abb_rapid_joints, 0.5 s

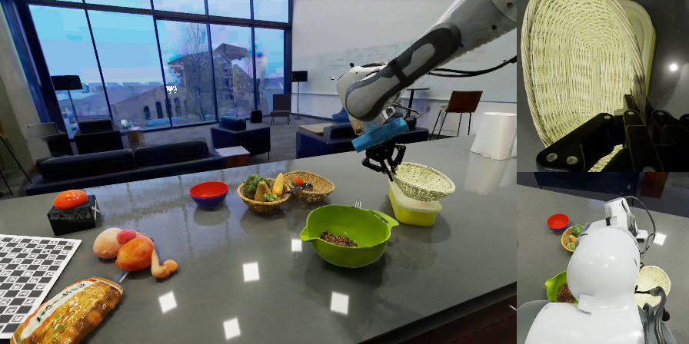R joints 7 18 -1 -106 -21 104 50, 544 -40 122, -28 -40 -87, 53 69 -49, 8. Camera 3 588 416, 89 -31 -35, -34 -94 -4
MoveAbsJ [6.5,17.9,-1.4,-106.3,-21.3,104.0,50.1], vmax, fine, tool0;
g_MoveTo 8.5;

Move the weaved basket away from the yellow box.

MoveAbsJ [6.4,17.8,-1.2,-104.3,-21.1,101.1,48.5], vmax, fine, tool0;
g_MoveTo 0.0;
